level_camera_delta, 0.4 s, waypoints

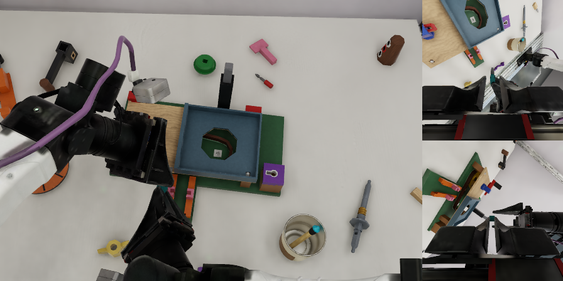R -56 687 232, -42 42 81, -58 -80 12, 13. L -55 672 267, 64 76 14, 73 -54 -41, 35. Camera 863, 4 90 44, 100 -4 0

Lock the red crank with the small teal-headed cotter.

R496496501500500504487 L500497501501500500499
